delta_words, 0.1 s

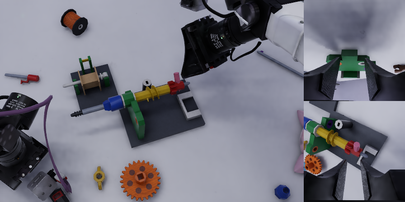R 111 565 383, -59 79 18, 67 36 65, 24. L -292 682 223, -16 98 9, -54 -1 -84, 44. Camera 706, 5 88 47, 100 -5 0

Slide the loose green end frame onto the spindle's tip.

R right 0 tipaway 0 open 1 L down 11 away 1 tipnear 1 cw 1 close 1
